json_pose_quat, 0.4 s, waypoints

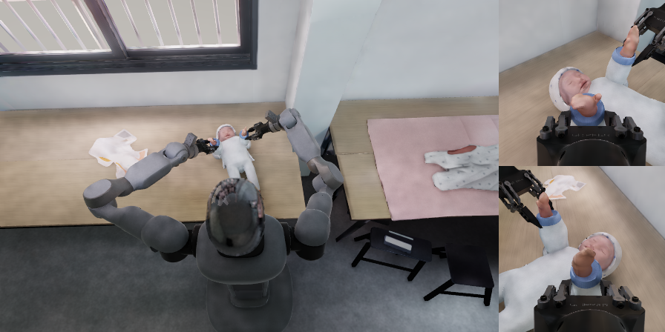R 646 -14 159, 15 73 -67, 98 -20 0, 45. L 591 161 166, 57 -47 -67, -64 -77 -1, 52. Camera -182 -37 1406, 46 1 -89, -2 -100 -2
{"right": {"position": [0.646, -0.014, 0.159], "rotation": [0.257, -0.708, -0.577, -0.314], "gripper": 0.045}, "left": {"position": [0.591, 0.161, 0.166], "rotation": [0.135, 0.859, -0.312, 0.383], "gripper": 0.052}}

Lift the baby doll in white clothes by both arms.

{"right": {"position": [0.645, -0.010, 0.160], "rotation": [0.259, -0.706, -0.579, -0.315], "gripper": 0.039}, "left": {"position": [0.591, 0.158, 0.167], "rotation": [0.136, 0.858, -0.313, 0.385], "gripper": 0.046}}
